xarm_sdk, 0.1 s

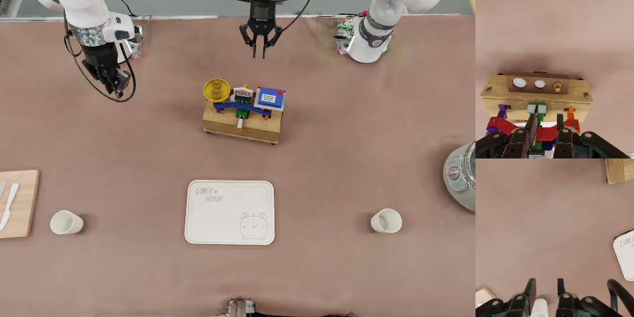R 406 -341 338, 24 -11 -96, 42 91 0, 25. L 211 69 248, 51 -5 -86, 8 100 -1, 23. Camera 852 20 1050, -33 -2 -94, -1 100 -2
right.set_servo_cartesian([406.0, -340.6, 337.8, 179.9, 15.5, 155.2])
right.set_gripper_position(250)
left.set_servo_cartesian([210.9, 69.5, 248.4, -179.5, 30.9, 175.5])
left.set_gripper_position(231)

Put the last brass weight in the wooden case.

right.set_servo_cartesian([405.9, -340.5, 337.8, 179.9, 15.5, 155.2])
right.set_gripper_position(252)
left.set_servo_cartesian([198.9, 79.4, 257.7, -180.1, 29.3, 174.7])
left.set_gripper_position(230)
